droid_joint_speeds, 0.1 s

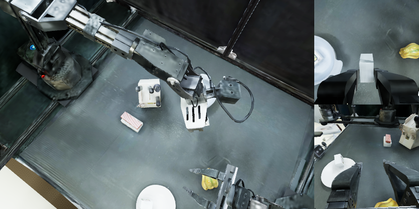R joints 10 2 72 1 -64 -2, -65 -110 108, -18 96 -20, 98 19 1, 42. L joints 11 16 -1 1 47 -24, 97 -43 140, 7 -44 -89, -84 -50 18, 20. Camera -111 -33 706, 29 19 -94, 56 -83 0

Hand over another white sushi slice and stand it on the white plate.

[-0.36, -0.13, 0.14, 0.03, -0.27, 0.00, 0.38, -0.45, -0.36, 0.74, 0.21, -1.29, 0.66, 0.87]
